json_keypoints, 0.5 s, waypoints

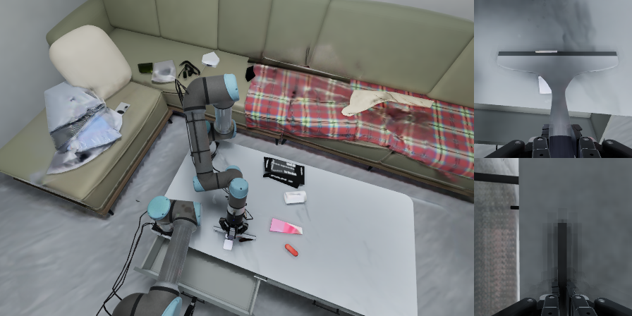R 276 -573 57, 0 100 -3, 1 3 100, 11. L 374 -244 349, 5 -46 -88, 99 11 0, 28. Camera 463 -425 1453, -16 46 -87, 94 33 0
{"right": {"points": [275.2, -693.4, 60.0, 275.7, -573.9, 41.4, 275.8, -573.1, 72.6]}, "left": {"points": [368.4, -188.7, 454.7, 398.2, -241.8, 348.6, 350.2, -246.9, 348.6]}}

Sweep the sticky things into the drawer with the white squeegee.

{"right": {"points": [275.2, -693.3, 60.0, 275.7, -573.6, 47.0, 275.8, -573.1, 67.0]}, "left": {"points": [373.2, -228.3, 455.7, 387.3, -283.3, 349.5, 367.3, -284.9, 349.6]}}
